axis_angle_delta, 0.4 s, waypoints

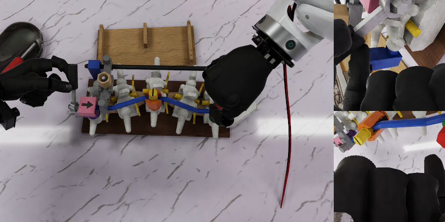R 373 -93 164, 0 0 -100, 47 -88 0, 29, tips -18 -121 209, -9 -157 201, -24 -125 103, -9 -127 94, 10 -120 89. L 429 200 133, -4 -100 6, 68 -7 -73, 12, tips 3 150 191, 4 160 183, -15 136 94, 0 135 82, 16 127 79. Camera 151 -2 700, 35 2 -93, 0 -100 -2

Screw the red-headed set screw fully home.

right position: 0.0 0.1 0.0; rotation: 0.91 0.19 0.38 0.2; gripper: 2.9; little: 0.0 0.0 0.0
left position: -0.9 0.1 0.8; rotation: 0.14 -0.98 -0.16 13.2; gripper: 0.0; thumb: 0.0 0.0 0.0; index: 0.0 0.0 0.0
